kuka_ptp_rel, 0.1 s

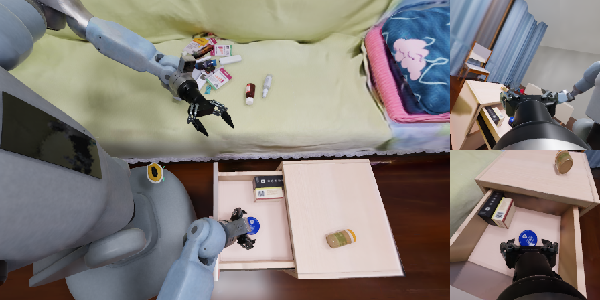R joints -57 49 -20 107 77 -21 59, 381 -184 256, 50 -4 -87, -8 -100 0, 94. L joints 41 -23 25 -102 -78 -11 50, 369 70 573, 23 -97 4, -88 -19 43, 94. Camera 276 -199 1082, 14 38 -91, 93 -37 -1

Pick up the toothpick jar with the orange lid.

R: PTP_REL {A1 -0.21, A2 -0.51, A3 0.23, A4 1.37, A5 0.61, A6 -0.30, A7 1.01}
R: GRIP(94.2)
L: GRIP(94.0)
